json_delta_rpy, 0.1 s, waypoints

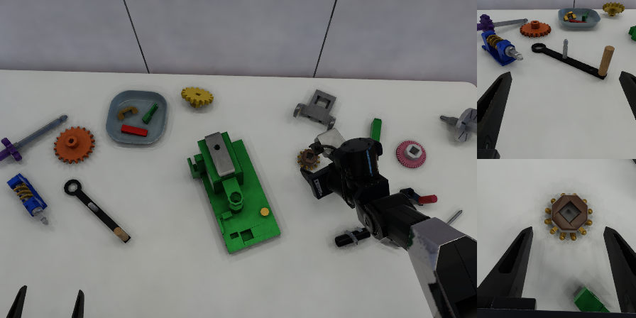R 410 -153 42, 61 35 -72, 50 -86 1, 64. L 124 330 106, 100 -4 -5, -4 -100 1, 97. Camera 71 4 894, 38 1 -93, 3 -100 0

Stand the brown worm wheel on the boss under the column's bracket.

{"right": {"position": {"x": 7.8, "y": 5.4, "z": -12.1}, "rotation": {"roll": 0.3, "pitch": 0.3, "yaw": -0.8}}}
